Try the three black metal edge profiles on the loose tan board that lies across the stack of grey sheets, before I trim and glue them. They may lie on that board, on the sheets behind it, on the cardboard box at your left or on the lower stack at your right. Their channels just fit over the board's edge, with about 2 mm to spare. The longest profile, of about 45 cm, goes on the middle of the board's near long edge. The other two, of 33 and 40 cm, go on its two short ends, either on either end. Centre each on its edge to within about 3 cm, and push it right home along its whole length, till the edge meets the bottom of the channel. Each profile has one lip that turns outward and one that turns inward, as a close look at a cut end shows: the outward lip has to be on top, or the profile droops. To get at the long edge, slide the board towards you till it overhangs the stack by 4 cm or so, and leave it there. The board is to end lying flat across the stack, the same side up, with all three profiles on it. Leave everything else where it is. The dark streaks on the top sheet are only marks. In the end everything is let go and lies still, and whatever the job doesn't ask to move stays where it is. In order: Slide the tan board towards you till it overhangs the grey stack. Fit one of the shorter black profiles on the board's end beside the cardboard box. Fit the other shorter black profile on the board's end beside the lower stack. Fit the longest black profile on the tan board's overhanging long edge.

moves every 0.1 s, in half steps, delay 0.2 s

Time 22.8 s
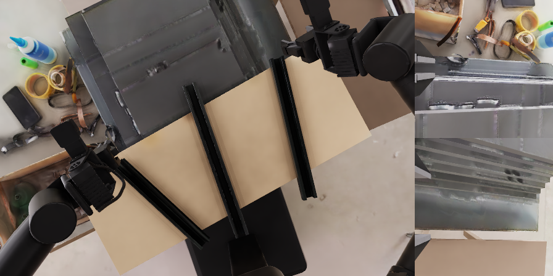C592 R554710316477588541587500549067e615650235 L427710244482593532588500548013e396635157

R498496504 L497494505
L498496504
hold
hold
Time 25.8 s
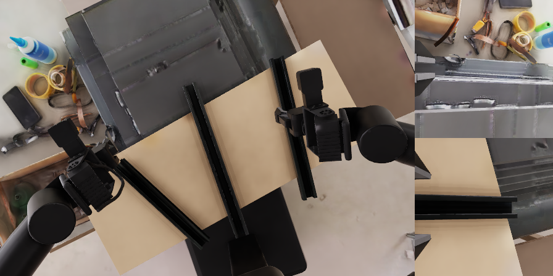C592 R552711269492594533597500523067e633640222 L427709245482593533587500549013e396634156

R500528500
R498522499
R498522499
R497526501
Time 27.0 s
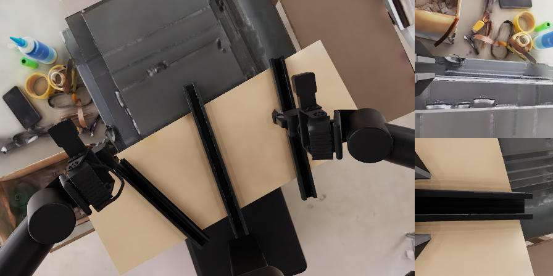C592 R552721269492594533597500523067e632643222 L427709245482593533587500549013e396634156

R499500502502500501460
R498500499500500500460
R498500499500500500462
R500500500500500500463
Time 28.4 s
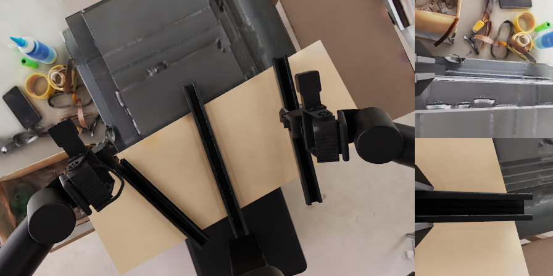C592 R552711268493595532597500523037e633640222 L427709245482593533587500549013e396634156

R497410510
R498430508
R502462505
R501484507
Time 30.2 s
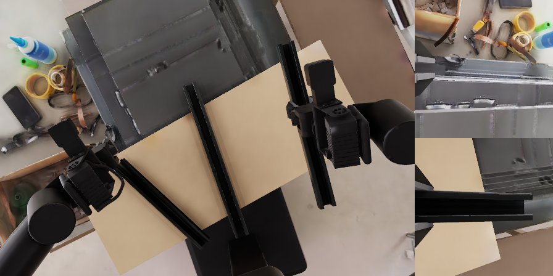C592 R550690270494593537596496527037e632634222 L427709245482593533587500549013e396634156

R454520497522466484490e466500532
R447518498527462482490e460498536
R440516494530458481490e456496538
R435514492530454480490e452494538
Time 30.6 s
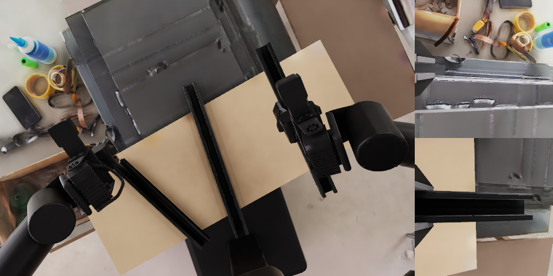C592 R543693272494586550588480544037e627634228 L427709245482593533587500549013e396634156

R430512492533450479490e447494538
R425508489537448480490e444492536
R421504483539448480490e442488536
R420500477539446480490e436486533
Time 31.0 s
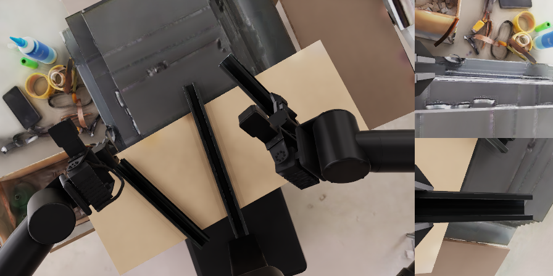C592 R531695272487573567566456561037e617633235 L427709245482593533587500549013e396634156

R418498472542444479490e435484530
R418494467543444481490e435482527
R418492459543442481490e432480524
R421488453544444484490e434480520
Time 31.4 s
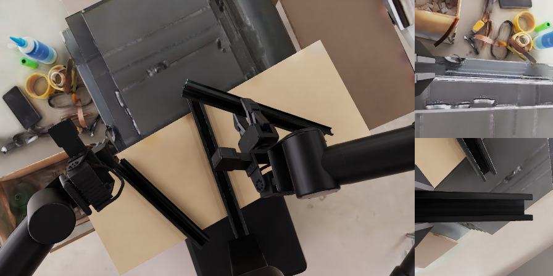C592 R515694269468553578534429562037e605631242 L427709245482593533587500549013e396634156

R421486447543446486490e431480517
R427488441543448486490e433478513
R431486436542448488490e435478510
R439488431538450490490e439478505
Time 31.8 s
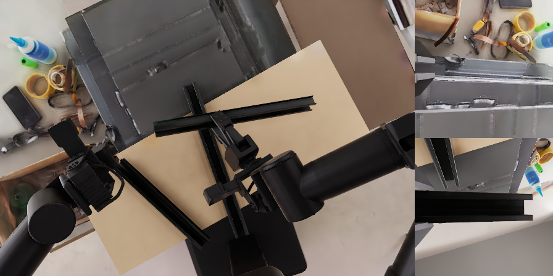C592 R499691261443532575505410542037e592627246 L427709245482593533587500549013e396634156

R447488431536454491490e443478502
R454490432533458492490e445480502
R460490433531462496490e449482499
R467492436527464496490e454484497
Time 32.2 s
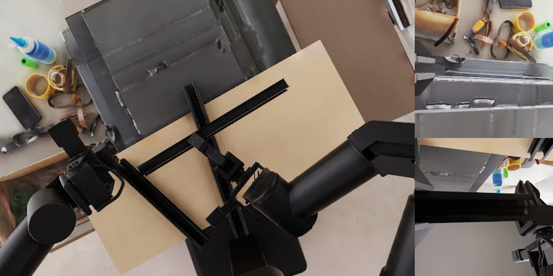C592 R486687248421517559489402514037e580623247 L427709245482593533587500549013e396634156

R474494440524468497490e462484496
R482494451519474498490e467486495
R486496457514478498490e473490495
R491498469510484498490e481492497
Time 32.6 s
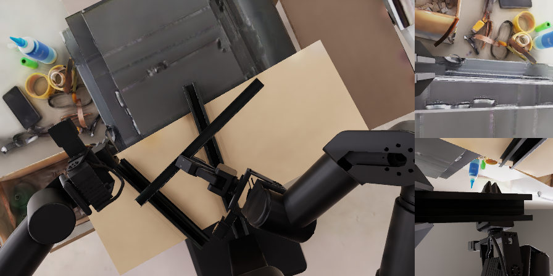C592 R480685237410509542487401492037e572620246 L427709245482593533587500549013e396634156

R496500478505492498490e487498498
R499502488e492500498
R499502493
R500502496
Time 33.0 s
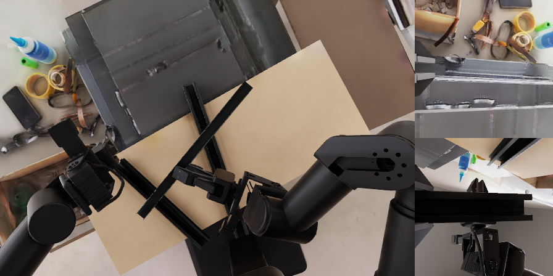C592 R478684232406507534487402485037e568618246 L427709245482593533587500549013e396634156

R500500496
R500500496
R500500496
L508494506501504498500e502496505
L534478526505518498500e506486519
L569454550512534495500e512470538
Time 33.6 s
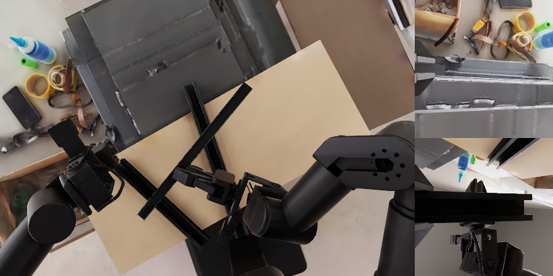C592 R478685231406507534487402485037e568618246 L427709246482593533588500548013e396634157

L602428565514550494500e522454554
L622408564515562496500e531436563
L637396549514570498500e544418565
L639394523508574502500e554404561
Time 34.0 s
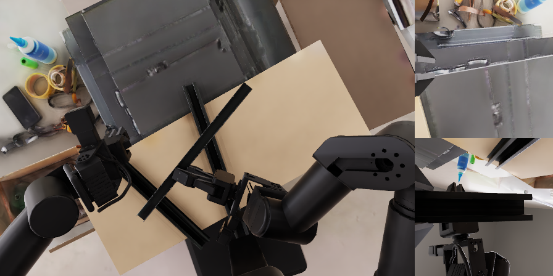C592 R478685231406507534487402485037e568618246 L443699255497590543597492522013e399627164

L629396498500574509500e564394555
L612404474493570514500e576388545
L588414455488562519500e579390529
L560424443485550521500e580396514
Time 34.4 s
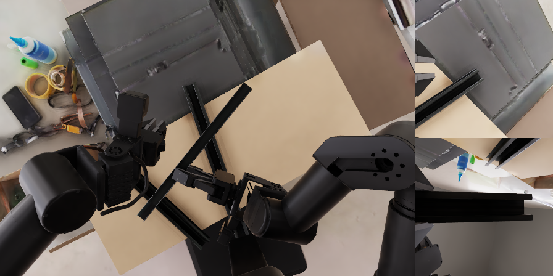C592 R478684231406507534487402485037e568618246 L470680256520590539595492470013e410610175

L540434439482538522500e577408503
L521446446485528521500e569424497
L510460458489518517500e553446493
L502476474494510512500e532468494
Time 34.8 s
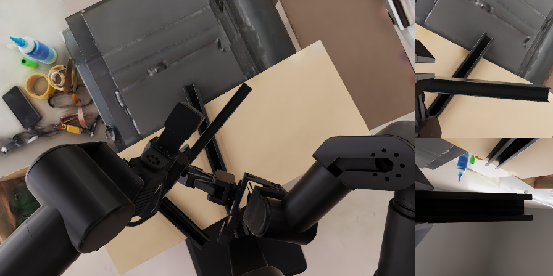C592 R478685231406507534487402485037e568618246 L482666244518596520581497441013e424591179

L501490489497504505500e514486498
hold
hold
hold
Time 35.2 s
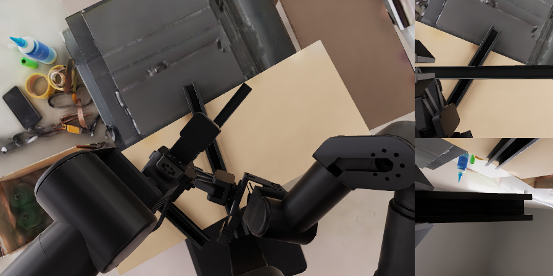C592 R478685231406507534487402485037e568618246 L483662239513598515576500436013e431585178

hold
L502528505e500512513
L509576513500498500500e497534532
L512596508e496542538
L506562496493500501500e499526524
L502520496
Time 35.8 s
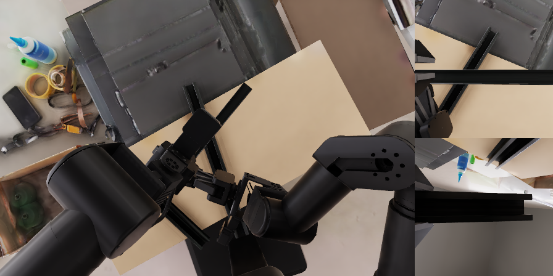C592 R478685231406507534487402485037e568618246 L484670242513598517577501436013e430587181

hold
hold
hold
L503504499
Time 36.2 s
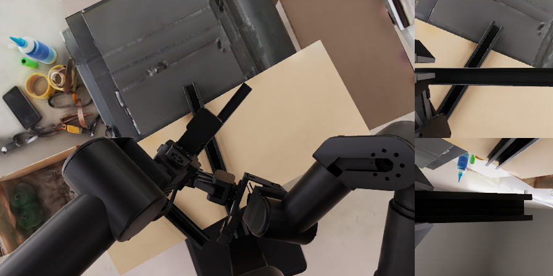C592 R478685231406507534487402485037e568618246 L485675242513598515577500436013e430590183

L503508499
L502508501
L500510500
L502512501
L502512501
L500510500
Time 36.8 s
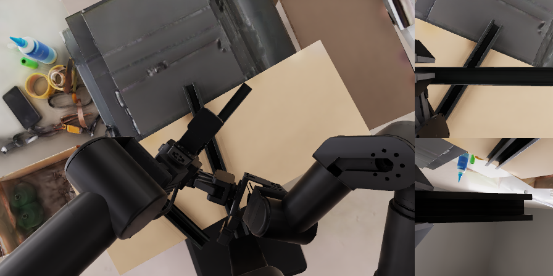C592 R478685231406507534487402485037e568618246 L485677242513598515577499436013e430591184

L500508500
L500508500
L500510500
L500510500
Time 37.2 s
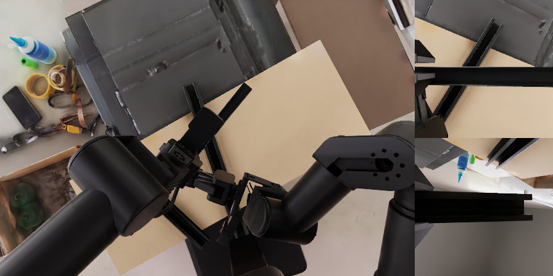C592 R478685231406507534487402485037e568618246 L485678242513598515577499436013e430592185

L500510500
L500500500
R497496501 L500500500
R497496501
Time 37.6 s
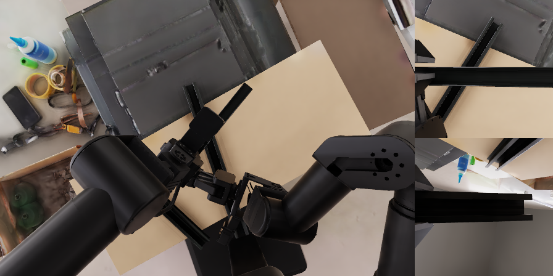C592 R478685231406508534486402485037e568618246 L486679242513598515577499436013e430592185

hold
hold
L500502500500500500486
L500502500500500500486
L500502500500500500493
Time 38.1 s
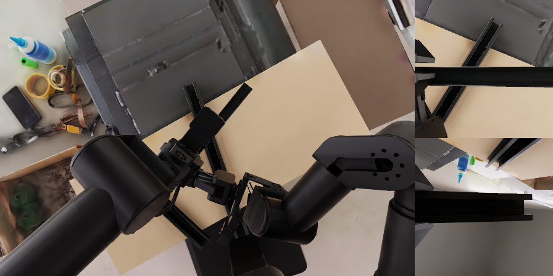C592 R478685231406508534486402485037e568618246 L486679242513598515577499436010e431592185

hold
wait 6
R500498500502500501530
R500500500502500501530
R500500500500500500527
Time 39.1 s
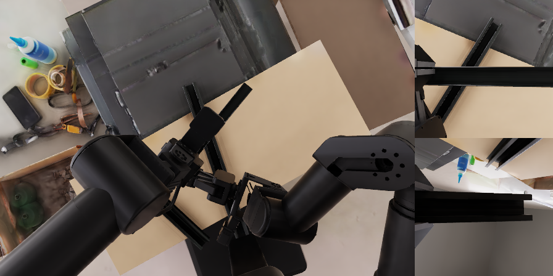C592 R478685231406508534487402485038e568618246 L486679243513598515577500436002e431592185

R504512500497500496510
R504510500
R504508500
R502506501
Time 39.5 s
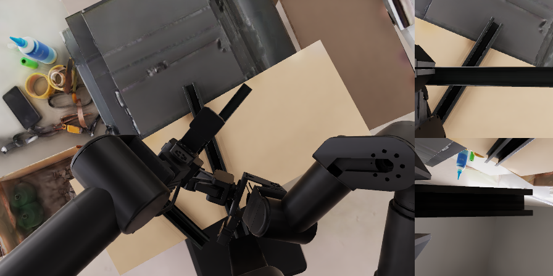C592 R478684231406506533488402484066e568618246 L486679242513598514577499436003e431592185

R502504501
hold
hold
hold
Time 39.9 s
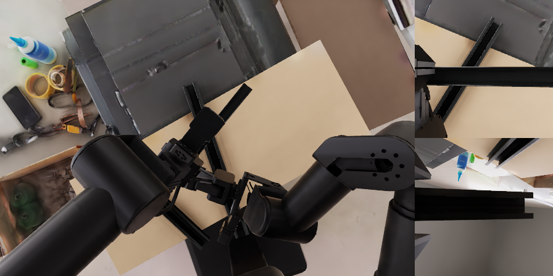C592 R478684231406506533488402484066e568618246 L486679242513598514577499436003e431592185

hold
R522502482495498497500e515496501
R564502449485494495500e542486501
R574500437481492493500e552484499
R543496463488496496500e532488498
R513498493
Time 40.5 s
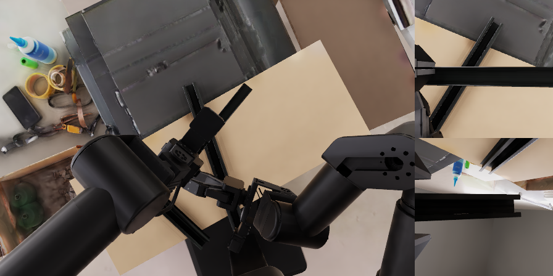C592 R485685225405511530486402490066e572617246 L486679242513598514577499436003e431592185

hold
hold
hold
hold
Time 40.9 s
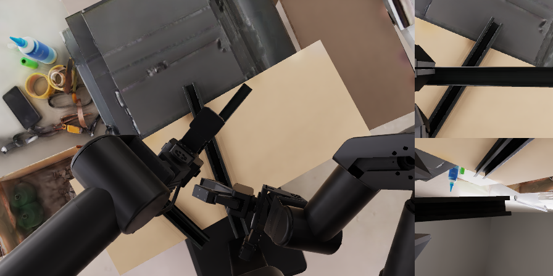C592 R489685222405513529484401493066e575616246 L486679242513598514577499436003e430592185

hold
L490502502502498501498e496500496
L464506504503490504498e487498487
L427514508506480510498e475494474
L392520506509470513498e463492461
L363526496508462515498e453492447
L339530481507454517498e447494437
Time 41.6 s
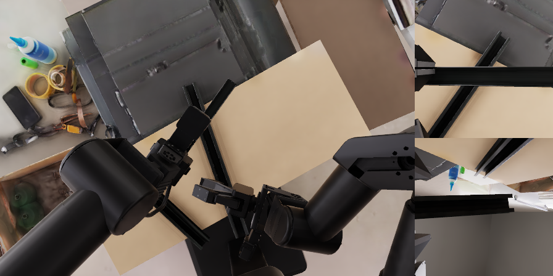C592 R489685222405513529485401493066e575616245 L476681244507598519582505444003e427592182

L327534462506446519498e441498426
L326538437504442518498e439502417
L334542412503440517498e440510411
L349548390497440514498e443516409
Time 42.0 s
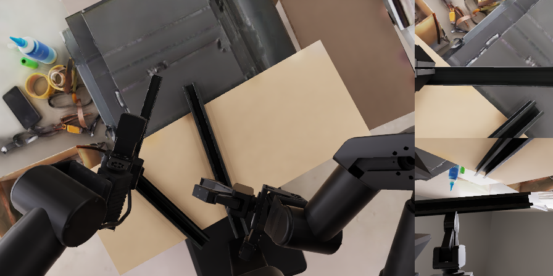C592 R489685222405513529485401493066e575616245 L445688239487596523595519474002e417591170

L374554372492440512498e447524410
L401556363488442510498e454532414
L433556358486448506498e460536419
L461552364484454501498e465538427
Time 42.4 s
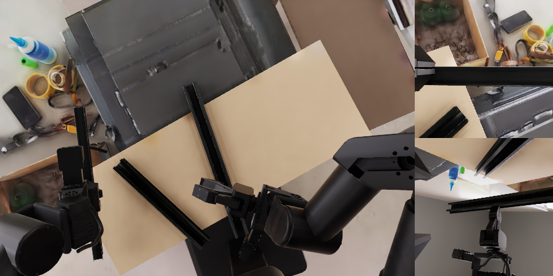C592 R489685222405513529485401493066e575616245 L416698217468594511594530514002e406595153

L483546377483460498498e473538437
L498538398485468499498e481534450
L505528424487478498498e487526464
L507516454492488498498e493516479
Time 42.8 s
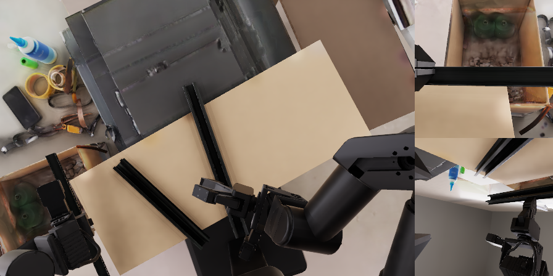C592 R489685222405513529485401493066e575616245 L408708191465593490585536539002e400602140

L502506483498494499498e496508489
L502500496
hold
hold
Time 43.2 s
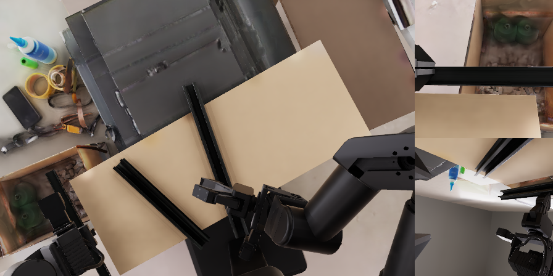C592 R489685222405513529485401493066e575616245 L409711183467593483582537544002e399605136

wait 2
L504504500
L506506501
L506506501
L506506501
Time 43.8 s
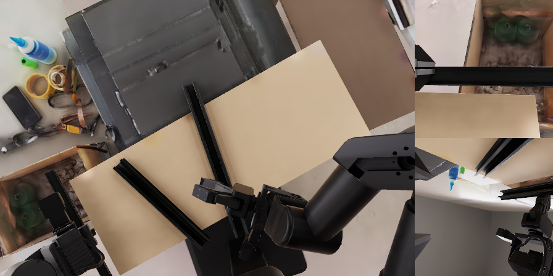C592 R489685222405513529485401493066e575616245 L409711183467593483582537544003e398605136

L505508503
L505508503e502496519
L504506502e503494517
L502506501
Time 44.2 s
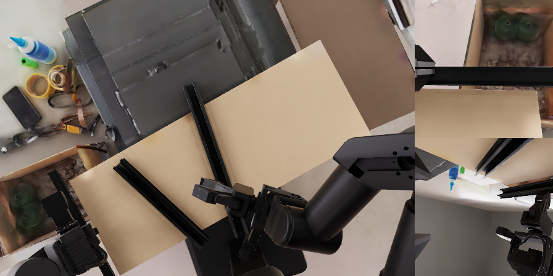C592 R489685222405513529485401493066e575616245 L410713184468593483582537544003e398606137

L503508499
L502510501
L502508501
L500508500
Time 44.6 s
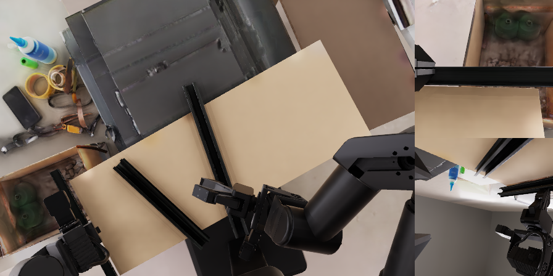C592 R489685222405513529485401493066e575616245 L411714184468593483582537544003e398605139

L499508502
L501510503
L499508502
L497508501
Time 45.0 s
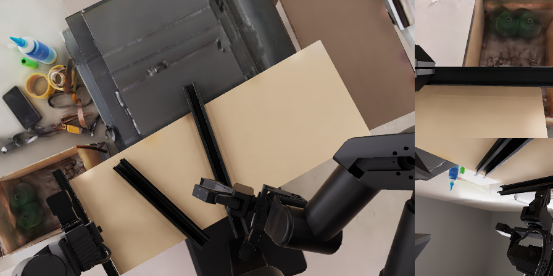C592 R489685222405513529485401493066e575616245 L411716184468593483582537544003e398606140

L496508503
L499510502
L499508502
L499506502
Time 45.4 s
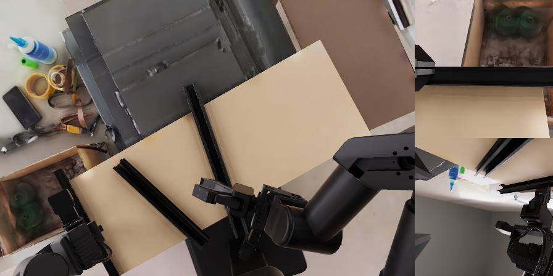C592 R489685222405513529485401493066e575616245 L411717184468593483582537544003e398607141

L497506501
L497506501
L497506501
L499508502
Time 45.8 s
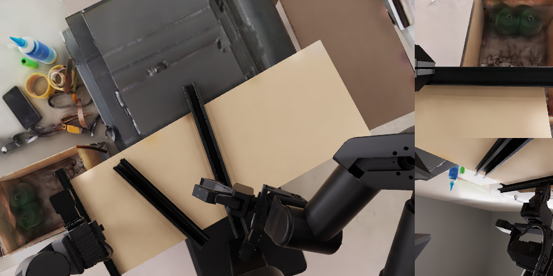C592 R489685222405513529485401493066e575616245 L412718184467593483582537544003e398608142

L498508504
L499506502
L497506501
L497506501
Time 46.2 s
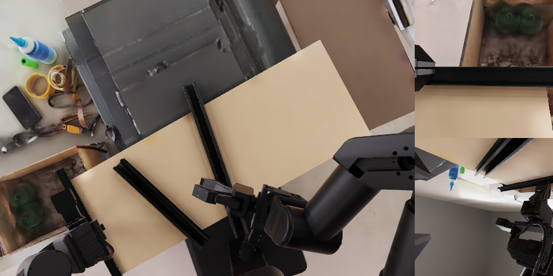C592 R489685222405513529485401493066e575616245 L412720184468593483582537544003e398608142

L497506501
L500500500
hold
hold
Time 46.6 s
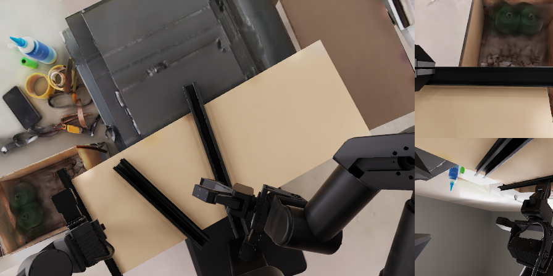C592 R489685222405513529485401493066e575616245 L412720184467593483582537544003e397609143

hold
hold
R500500500500500500460 L499502502503500495498
R500500500500500500460 L499504502505500489498
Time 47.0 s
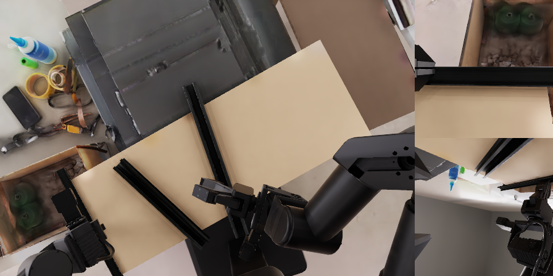C592 R489685222405513529485401493066e575616245 L412720184467593483582537544002e397609142

R500500500500500500460 L496504503509500482498
R500500500500500500476 L496506503512498477498
R500500500500500500488 L499506502514498476498
L501506503515498474498
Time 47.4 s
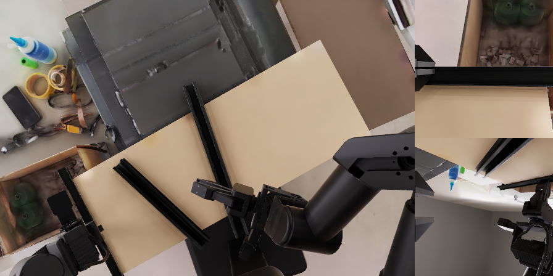C592 R489685222405513529485401493022e575616245 L412721184476596487585527544003e397610137

L504504504511498479498
L504502504506498488498
L506502505505498489498
L504502504505500491498
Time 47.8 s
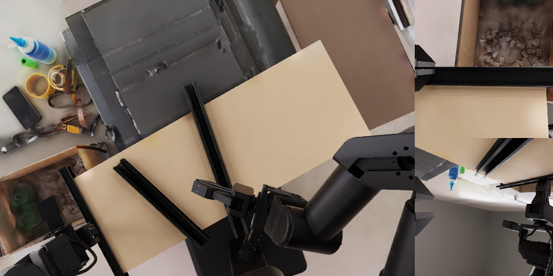C592 R489685222405513529485401493014e575616245 L413722185492600495588509547003e396612129

L503500504
L505500503
Re492494498 L507500504502500496498
Re492494498 L509500505
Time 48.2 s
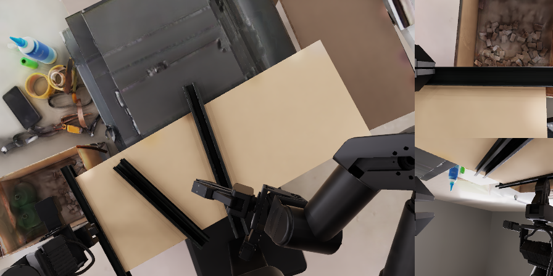C592 R489685222405513529485401493014e575616245 L414722186496600498588505547003e396612128

L511500505
L512500506503500495498
L513500505
L512500504
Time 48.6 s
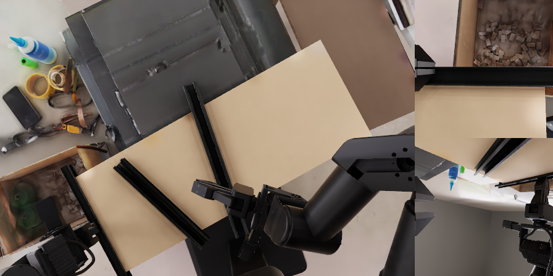C592 R489685222405513529485401493014e575615245 L414722186496600498588504547003e396613127

L508500502
L508500502
L508500502
L508500502
L508500502
L508500502
L506500501
L503500499
L504500500501500498514
L504500500501500498512
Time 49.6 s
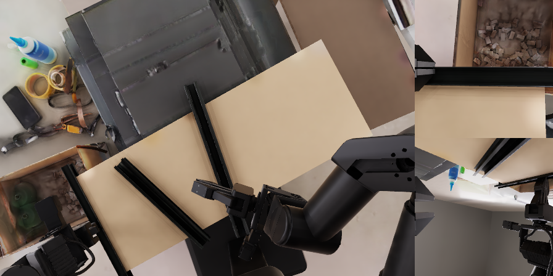C592 R489685222405513529485401493014e574615245 L414722186498600499588503547003e396613127

L504500500501500498509
hold
hold
hold
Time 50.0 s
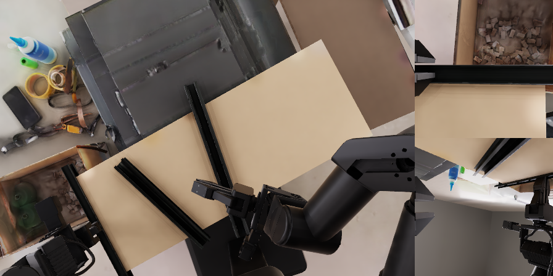C592 R489685222405513529485401493014e574615245 L415722186498600500588502547012e396613127

hold
L498498499
L498496499
L496484498
L496472498
L496444500499500502540
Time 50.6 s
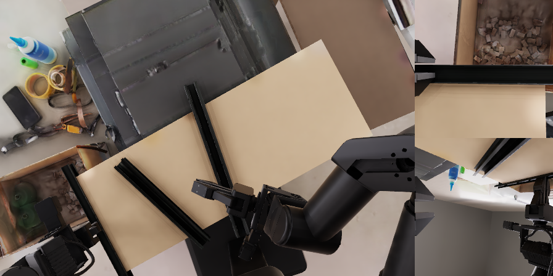C592 R489685222405513529485401493014e574615245 L415721186499600500588501547012e397612127

L494422499499500502540
L489424504501500503540
L487438503503500504525
L493466501501500503513
